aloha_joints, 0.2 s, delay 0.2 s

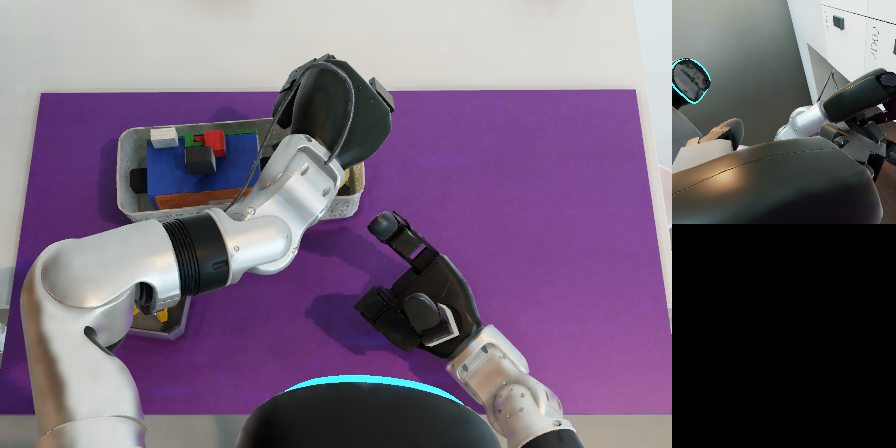R joints -7 -14 27 20 76 10 34, 261 -15 159, 9 33 94, 90 38 -22, 71, tips -33 40 137, -36 122 128, -56 41 57. L joints -69 34 -86 8 44 38 -17, 397 61 122, 35 34 -87, 74 -67 4, 55, tips 7 51 133, 7 116 137, 44 42 57. Camera 13 6 855, 37 4 -93, 8 -100 -1
[-1.197, 0.601, -1.507, 0.140, 0.772, 0.656, -0.303, 0.58, 0.007, 0.051, 0.133, 0.007, 0.116, 0.137, 0.044, 0.042, 0.057, -0.129, -0.244, 0.474, 0.354, 1.321, 0.176, 0.597, 0.75, -0.033, 0.040, 0.137, -0.036, 0.122, 0.128, -0.056, 0.041, 0.057]

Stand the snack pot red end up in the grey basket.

[-1.195, 0.595, -1.503, 0.155, 0.778, 0.652, -0.295, 0.12, 0.007, 0.051, 0.133, 0.007, 0.116, 0.137, 0.044, 0.042, 0.057, -0.129, -0.244, 0.474, 0.354, 1.321, 0.176, 0.597, 0.80, -0.033, 0.040, 0.137, -0.036, 0.122, 0.128, -0.056, 0.041, 0.057]
